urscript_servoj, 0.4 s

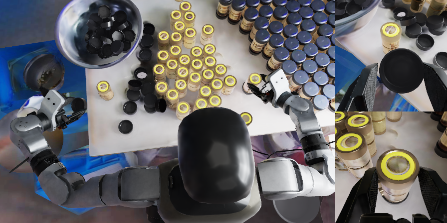R joints -5 -50 4 1 38 14 31, 312 -203 73, 74 51 -45, 57 -82 0, 41. L joints -4 66 21 32 -26 3 -84, 248 328 122, 56 -60 -57, -72 -69 2, 46. Camera -40 78 949, 29 -1 -96, -5 -100 -1
servoj([-0.0858, -0.8765, 0.0749, 0.0164, 0.6572, 0.2377, 0.5416]) # right
rq_move(128) # right
servoj([-0.0772, 1.1538, 0.3702, 0.5616, -0.4595, 0.0530, -1.4620]) # left
rq_move(113) # left

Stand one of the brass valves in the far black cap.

servoj([-0.0851, -0.8787, 0.0771, 0.0171, 0.6630, 0.2431, 0.5454]) # right
rq_move(178) # right
rq_move(152) # left
